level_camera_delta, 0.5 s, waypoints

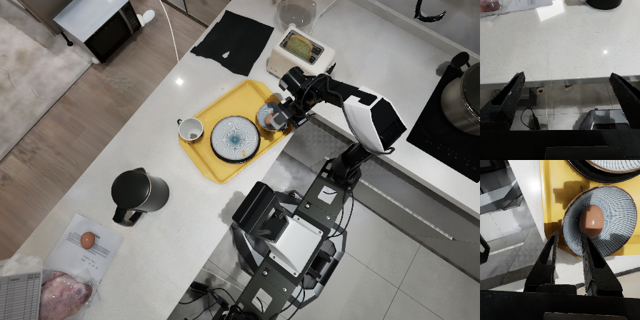R 160 798 324, -27 96 -5, -59 -12 80, 25. L -128 799 -282, -73 42 54, 61 3 79, 101. Camera 911, 0 98 22, 100 0 0

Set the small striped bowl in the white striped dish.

R508503493502502503499
